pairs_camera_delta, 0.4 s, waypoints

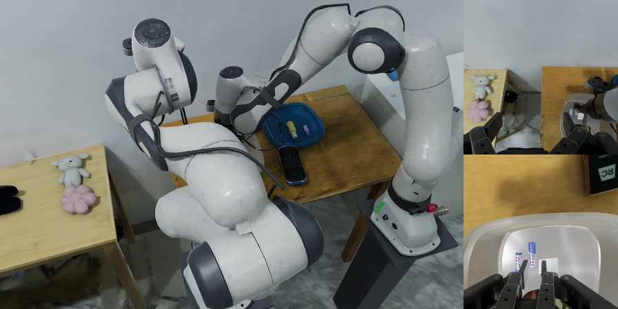R -32 -8 1453, -7 66 75, 99 -5 15, 22. L -208 -164 1118, -15 19 97, 95 -25 19, 87. Camera 1164, 0 -64 -77

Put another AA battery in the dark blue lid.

R: position x=-8 y=+14 z=+18 rotation rx=+0.0 ry=+0.0 rz=+0.2 grip=+1
